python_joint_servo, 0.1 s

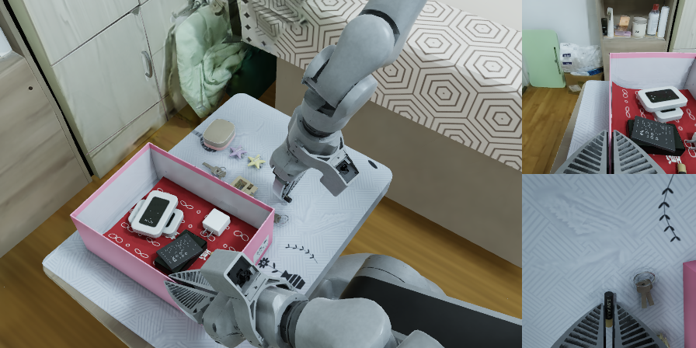R joints 43 -4 -147 -103 6 -8 35, 496 -40 29, 26 -3 -96, 12 99 0, 8. L joints 100 11 -1 -145 -23 54 21, 497 249 101, 85 6 -52, 7 -100 0, 4. Camera 191 442 787, 37 -50 -78, -80 -60 0
right.servo_j([0.750, -0.068, -2.557, -1.796, 0.113, -0.141, 0.611])
right.gripper.move(0.008)
left.servo_j([1.749, 0.190, -0.016, -2.522, -0.395, 0.944, 0.364])
left.gripper.move(0.004)

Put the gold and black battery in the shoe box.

right.servo_j([0.854, -0.107, -2.527, -1.857, 0.148, -0.098, 0.648])
right.gripper.move(0.000)
left.gripper.move(0.000)
